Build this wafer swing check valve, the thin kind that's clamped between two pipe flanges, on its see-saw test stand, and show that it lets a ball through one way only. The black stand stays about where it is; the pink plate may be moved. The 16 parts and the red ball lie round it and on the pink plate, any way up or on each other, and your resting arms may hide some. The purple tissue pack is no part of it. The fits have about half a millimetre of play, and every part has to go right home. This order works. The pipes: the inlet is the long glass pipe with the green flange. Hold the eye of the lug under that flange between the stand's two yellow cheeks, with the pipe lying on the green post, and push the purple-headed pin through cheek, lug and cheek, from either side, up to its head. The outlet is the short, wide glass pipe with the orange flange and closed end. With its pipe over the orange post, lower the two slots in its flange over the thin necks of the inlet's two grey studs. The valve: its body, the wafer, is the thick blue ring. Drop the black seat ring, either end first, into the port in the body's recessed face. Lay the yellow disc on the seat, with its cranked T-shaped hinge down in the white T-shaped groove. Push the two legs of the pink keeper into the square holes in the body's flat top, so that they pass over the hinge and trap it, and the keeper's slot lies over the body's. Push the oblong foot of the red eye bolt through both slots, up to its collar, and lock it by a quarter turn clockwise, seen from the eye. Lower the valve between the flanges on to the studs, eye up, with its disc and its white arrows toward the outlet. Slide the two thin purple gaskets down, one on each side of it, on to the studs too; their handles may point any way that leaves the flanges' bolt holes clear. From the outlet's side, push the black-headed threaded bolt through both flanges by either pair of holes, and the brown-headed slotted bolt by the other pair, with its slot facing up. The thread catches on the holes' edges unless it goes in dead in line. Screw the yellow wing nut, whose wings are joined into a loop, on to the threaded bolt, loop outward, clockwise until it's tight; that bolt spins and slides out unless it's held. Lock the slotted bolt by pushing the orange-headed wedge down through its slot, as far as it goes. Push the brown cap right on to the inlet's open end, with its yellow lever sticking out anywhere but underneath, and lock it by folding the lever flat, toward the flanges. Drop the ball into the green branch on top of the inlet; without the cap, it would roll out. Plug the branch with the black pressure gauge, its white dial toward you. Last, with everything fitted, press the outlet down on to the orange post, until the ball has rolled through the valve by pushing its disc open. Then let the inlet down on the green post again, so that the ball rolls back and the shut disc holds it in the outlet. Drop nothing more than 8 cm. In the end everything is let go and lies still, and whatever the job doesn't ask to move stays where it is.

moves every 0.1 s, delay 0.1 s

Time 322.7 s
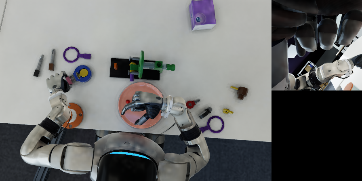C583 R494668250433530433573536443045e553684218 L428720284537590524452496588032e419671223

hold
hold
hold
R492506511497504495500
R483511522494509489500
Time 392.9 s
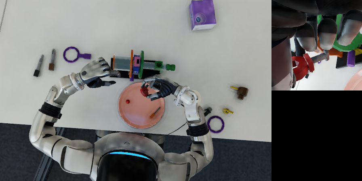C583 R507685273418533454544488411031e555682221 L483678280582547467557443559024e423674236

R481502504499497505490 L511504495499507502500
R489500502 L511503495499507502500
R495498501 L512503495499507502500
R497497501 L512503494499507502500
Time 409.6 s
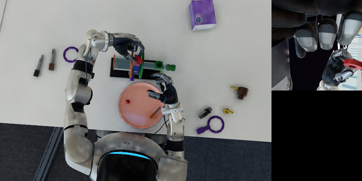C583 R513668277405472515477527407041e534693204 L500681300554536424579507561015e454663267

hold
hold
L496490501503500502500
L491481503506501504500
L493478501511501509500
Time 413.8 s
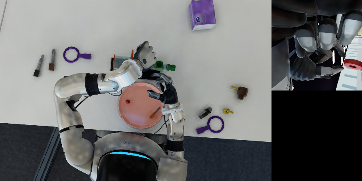C583 R513668277405472515477527407041e534693204 L503678297488599505578506562018e450654269

L500510500
L499510500
L500508500
L500505500
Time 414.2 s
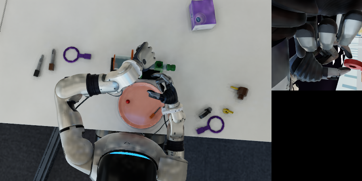C583 R513668277405472515477527407041e534693204 L503681297488599505577507563018e450655268

L500503500
L500502499500500500481
L500502499500500500481
L500501499500500500495
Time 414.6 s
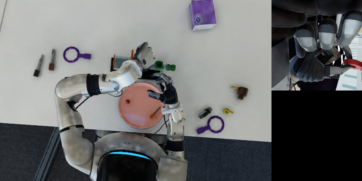C583 R513668277405472515477527407041e534693204 L503682297488599505577506563008e449656268

L500501499500501501495
L500501499500501501495
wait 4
L500501499499507501495
L499501499498515501495
L499501498497520501495
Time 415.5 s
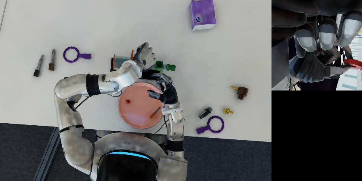C583 R513668277405472515477527407041e534693204 L503682297487599507581507559008e449655268

L499500498496521501495
L499501498496520501495
L498501498496521501495
L498501498496521501495
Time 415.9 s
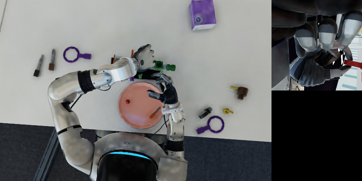C583 R513668277405472515477527407041e534693204 L502682297487599507593509537008e445653267

L498500498496521501495
L498501498496520501495
L497501498496520501495
L497501498496520501495
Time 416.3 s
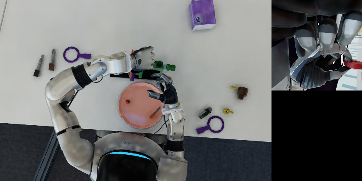C583 R513668277405472515477527407041e534693204 L502682297488599508599511512008e445650268

L497501498496521501495
L497501498497521502495
L497501499497521502495
L498501499497513501495
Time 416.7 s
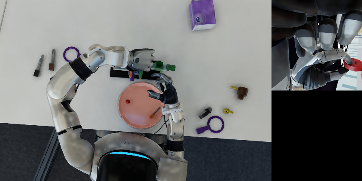C583 R513668277405472515477527407041e534693204 L501681297488599508598512486008e448647269

L498501500498506501495
L498501500
hold
hold
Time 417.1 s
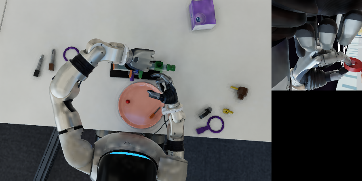C583 R513668277405472515477527407041e534693204 L501681297489599507597513478008e450645269

hold
L499500500499499500514
L499500500499499500514
L500500500500500500509
L503497500
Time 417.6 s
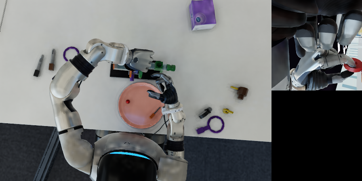C583 R513668277405472515477527407041e534693204 L500682297486599507596515478014e450645269

L503497500
L502497501
L501497501
L501498501
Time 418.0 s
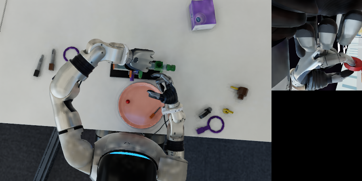C583 R513668277405472515477527407041e534693204 L501682297488599507597514478015e450645269

hold
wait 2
R506505496498505494500 L502487500500500499500
R512510491497510488500 L505475500499500499500
R517513488497513482500 L517472501496499491500
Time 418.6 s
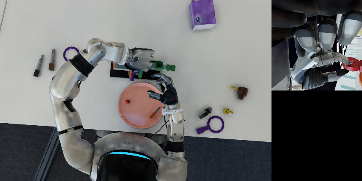C583 R514669276405475518475526407041e534693202 L501679297489599507597513478015e451645269

R518513488498513480500 L528477503493498485500
R518513488498512479500 L531482504492496480500
R518512487498512479500 L528481504494495478500
R518512487498511478500 L523481505496493477500
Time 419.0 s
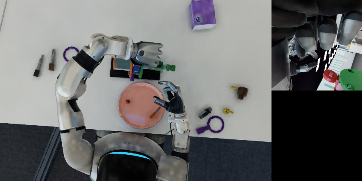C583 R520675271406497533467528410041e536689194 L510672298505600501598495480015e455643270

R519513487498510478500 L522482503497494477500
R519513487498509477500 L520481503498493477500
R520514486498509477500 L517480504499493477500
R520515485498508476500 L514480505501493477500
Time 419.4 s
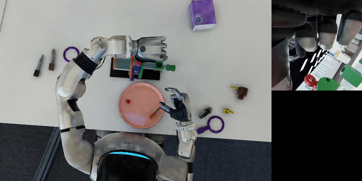C583 R526679266412522543465533412041e537685187 L516667300531595499594469490015e453647270

R521517485497507476500 L512479505502493477500
R521516485497505475496 L510480506503492478500
R522517485496505475500 L508480507503492478500
R522517485496504475500 L505480508504492478500
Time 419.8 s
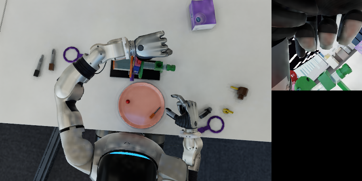C583 R532685260427548548469540414041e538680181 L521661302558582504582442498015e450654269

R523518485496503476500 L503480508504492478500
R523518485495502476500 L502481507504493478500
R524518484495501475500 L501481507504493478500
R524518484494500475495 L499482508505493478500
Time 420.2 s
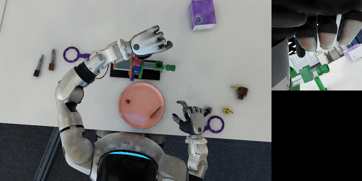C583 R538691256442566547477543412041e539677178 L521656305574566512566425503015e449659267

R524518484494499475495 L497482509505494478500
R525519484494498476500 L494483509504494478500
R525519483493498476500 L492484510503494478500
R526519482492497477500 L488485511502494478500
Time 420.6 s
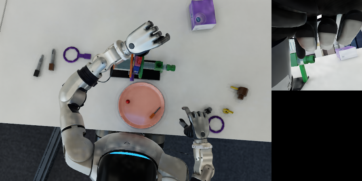C583 R544698251464584541493541409036e541673176 L520650309589541522540409505015e450665266

R526519482492496477500 L487486511502494478500
R527519482491495477500 L483487511501495478500
R528519482491495477500 L481488511500496478500
R528518481490494478500 L476489511497497478500
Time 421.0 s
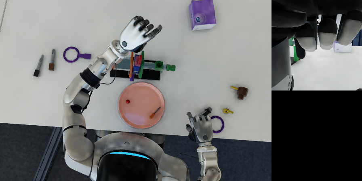C583 R551704245484594531509532406036e544670175 L514646314594516530515401506015e451669264

R528518481490493478500 L474491510495497478500
R528518481489492479500 L469493509493498478500
R528518481488492479500 L465494508491499479500
R528517481488492481500 L462497506489499482500
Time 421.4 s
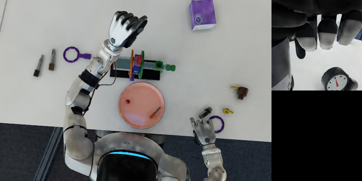C583 R557710241502598521524520405036e547668176 L505644318594496534492401513015e450671263

R527516482488492482500 L460498504487499484500
R522512486491495487500 L473497500491501489500
R514506491495498492500 L474498498490501490500
R509502495498501496500 L471501497488500492500
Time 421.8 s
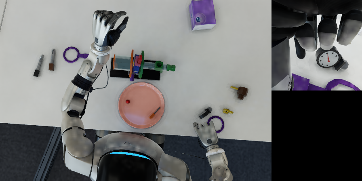C583 R563716236517598510535504406036e550666177 L492644320591485538474407526015e446675259

R507499497 L472502496488500493500
R506499497 L472501495488500494500
R506499497 L469503493487499494500
R506499497 L469504493488499495500
